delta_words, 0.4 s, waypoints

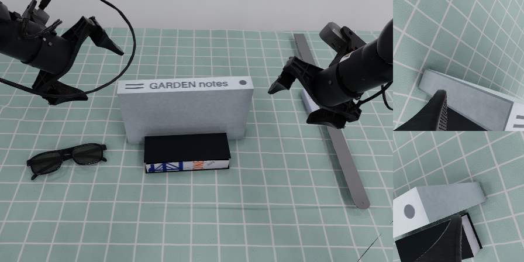R 184 408 401, -33 84 43, 81 49 -31, 84. L -166 379 439, 51 75 42, 65 -66 38, 100. Camera 552, 2 78 63, 100 -2 0

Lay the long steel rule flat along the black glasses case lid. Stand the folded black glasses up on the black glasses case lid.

R right 109 down 62 near 55 tipaway 1 ccw 16 tipright 25 close 24 L left 44 down 28 near 33 tipaway 8 cw 34 tipleft 26 close 21
